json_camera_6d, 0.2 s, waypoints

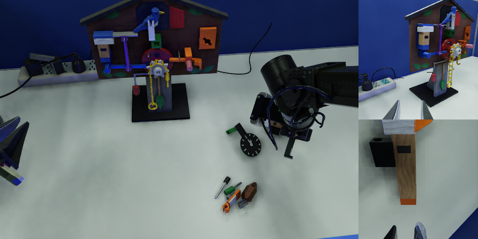R 278 14 736, 40 24 88, 33 -94 10, 16. L -284 11 576, 53 -71 46, 85 39 -36, 19. Camera 618, 0 -68 -73
{"right": {"position": [0.278, 0.014, 0.736], "rotation": [-0.854, -0.252, 0.455, 0.331, -0.938, 0.103], "gripper": 0.016}, "left": {"position": [-0.284, 0.011, 0.576], "rotation": [-0.071, -0.582, -0.810, 0.846, 0.394, -0.358], "gripper": 0.019}}

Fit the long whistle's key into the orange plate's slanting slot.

{"right": {"position": [0.282, 0.015, 0.733], "rotation": [-0.846, -0.248, 0.472, 0.333, -0.937, 0.105], "gripper": 0.014}, "left": {"position": [-0.284, 0.010, 0.576], "rotation": [-0.071, -0.581, -0.811, 0.846, 0.395, -0.357], "gripper": 0.018}}
